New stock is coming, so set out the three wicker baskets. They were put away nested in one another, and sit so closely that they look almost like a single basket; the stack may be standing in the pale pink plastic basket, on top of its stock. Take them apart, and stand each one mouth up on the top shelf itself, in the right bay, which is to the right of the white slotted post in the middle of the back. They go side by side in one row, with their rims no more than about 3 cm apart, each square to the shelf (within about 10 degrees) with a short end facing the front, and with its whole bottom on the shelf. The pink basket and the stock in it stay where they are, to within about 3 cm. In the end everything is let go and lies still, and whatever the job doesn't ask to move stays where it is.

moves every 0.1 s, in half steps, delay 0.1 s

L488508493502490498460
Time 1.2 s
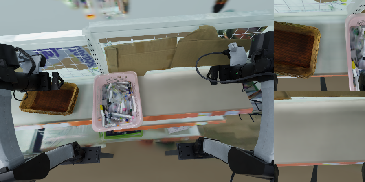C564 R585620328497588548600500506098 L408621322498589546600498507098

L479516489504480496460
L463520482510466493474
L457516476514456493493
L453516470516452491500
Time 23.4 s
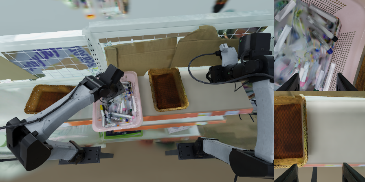C564 R579623330497588547600498509049 L472659330512590541586470542045

R453520512503506490500 L439474473503476488500
R441528515503506488500 L424476468503472490500
R461522512503510490500 L445474475503478490500
R463524512503512490500 L447476477503478490500
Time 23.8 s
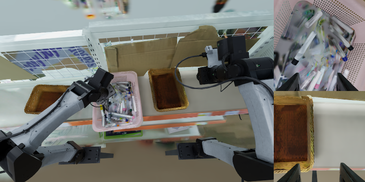C564 R570626332501588548599493511046 L460658327506590544580470552045

R457528518503510490500 L441480475503476490500
R443536521501508488500 L425480470503472490500
R461532518501510490500 L447476477505478488500
R461530518501510488500 L449480477505478488500
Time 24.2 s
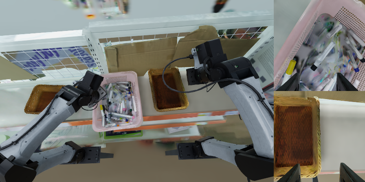C564 R561631334505587548599488510046 L448658324498589546573470561045

R455528520503510488500 L441484473505478490500
R441534523503508486500 L428486468504474492500
R459526520505508490500 L449482475505480490500
R459524520505508490500 L451484477505480490500
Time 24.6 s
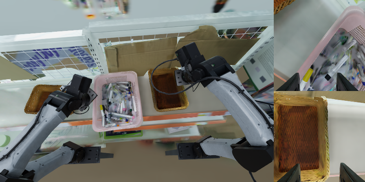C564 R552636337511587548598482510046 L436657321491588547565469570045

R453524522507508488500 L443488475505480490500
R437530525505506486500 L432490468504476492500
R453518524507506490500 L453486474504484492500
R453508528510506493500 L455488476504486492500
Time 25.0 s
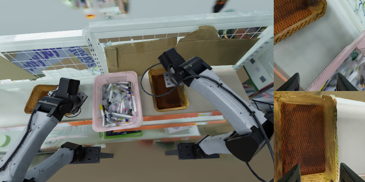C564 R544643338517587546596475510046 L424657317483587547554468578045

R446502529512506495500 L445492473504486494500
R430510532512504493500 L435494471504482494500
R447510527510504495500 L459490478506490492500
R447510527510506493500 L461492480506492492500
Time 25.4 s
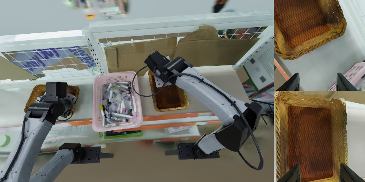C564 R535647341522586547595471510046 L412658313474586545543469585045

R442506529510506493500 L455494480508492490500
R430514529510504491500 L445494479508488490500
R449512521508504492500 L469490486508496490500
R449512521508504490500 L468492490510498491500
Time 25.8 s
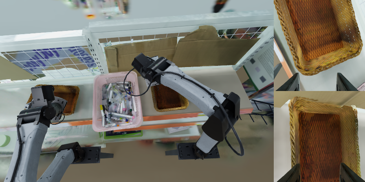C564 R525652345525584549594467508046 L400659308467585541532470590045

R445510523508504490500 L460492490512494491500
R431518527508502490500 L449494483512490493500
R447516519506502492500 L470492492512498493500
R471504515506502494500 L468492494514498493500
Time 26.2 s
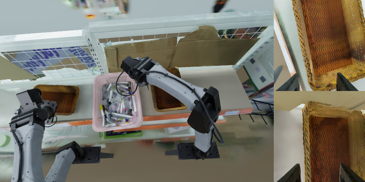C564 R516656348530582549592462508046 L388660304461584537522469593045

R490490509508504498500 L458492494514496493500
R493486510508502500500 L448494491514492493500
R494490506506502498500 L466494498512498493500
R494490506506500498500 L476496503512500493500
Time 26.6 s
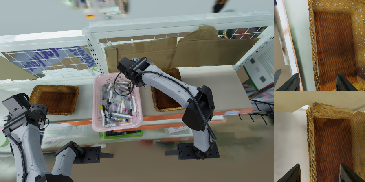C564 R514657348531581549592461507046 L377661299456583534512467594045

R494490506506500498500 L480494507514502493500
R494494504 L480492507514502493500
R496498502 L486492509514502493500
L489490513514504495500
